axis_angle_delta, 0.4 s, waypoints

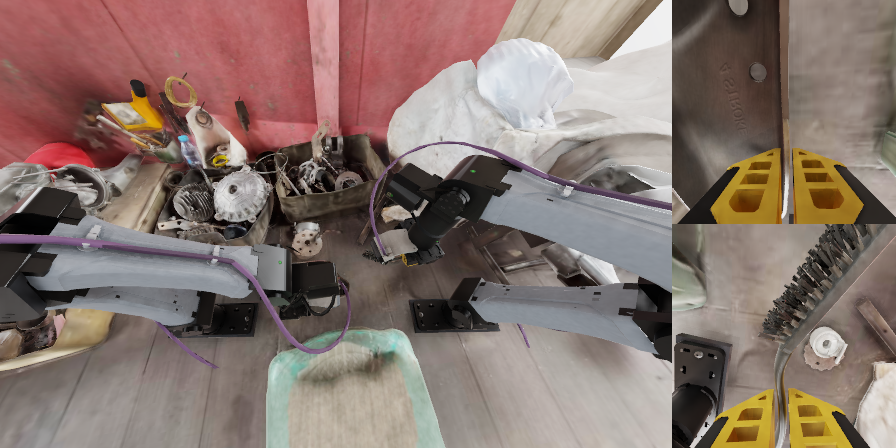R 114 -173 172, -3 11 -99, 96 27 0, 5. L 42 81 75, 10 -4 -99, -99 -3 -10, 4. Camera -81 -7 618, 54 0 -84, -2 -100 -1

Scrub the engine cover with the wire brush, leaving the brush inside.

right position: -1.5 -3.6 -1.2; rotation: -0.96 0.19 -0.20 10.0; gripper: 0.0
left position: 0.4 2.0 -3.1; rotation: 0.89 -0.29 0.36 4.8; gripper: 0.0
